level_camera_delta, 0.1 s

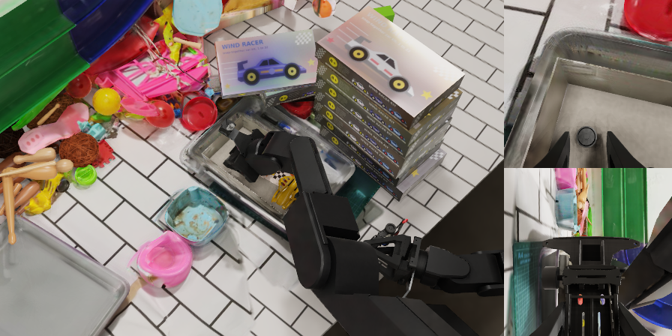R 224 1067 445, -95 0 31, 0 -100 0, 35. L -49 1118 683, -61 72 33, 46 -2 89, 26. Camera 1151, 0 86 51, 100 0 0

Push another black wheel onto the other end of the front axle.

R500500500500500500465 L494491503500501504502
